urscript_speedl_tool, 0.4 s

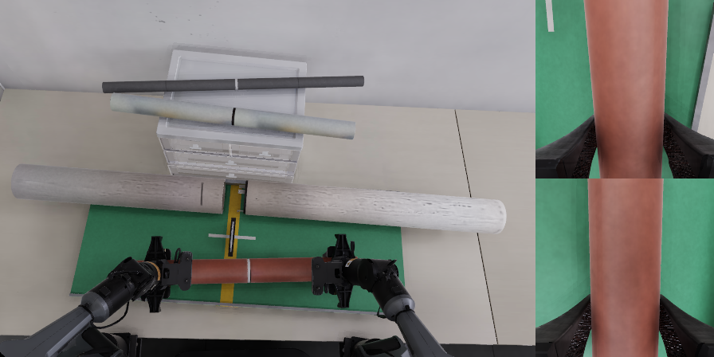R 207 1031 205, -25 94 23, -3 -24 97, 57. L -182 1031 193, 10 97 24, 2 24 -97, 56. Camera 1124, 5 92 39, 100 -6 0

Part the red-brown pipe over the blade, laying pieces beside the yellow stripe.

speedl(in_tool([0.046, 0.083, -0.026, 0.00, -0.01, 0.08]), a=5) # right
rq_move(213) # right
speedl(in_tool([-0.031, -0.108, -0.033, -0.04, 0.02, 0.09]), a=5) # left
rq_move(215) # left
